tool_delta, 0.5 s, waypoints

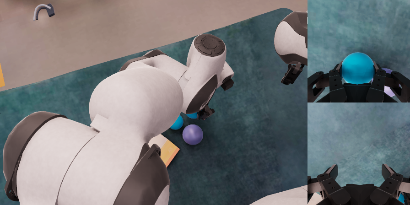R 375 786 471, 0 100 0, -48 0 -88, 84. L 124 932 420, 1 100 -1, 52 -1 -85, 50. Camera 988, 0 90 43, 100 0 0

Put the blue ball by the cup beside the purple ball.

R500500500 L501499515501500500460
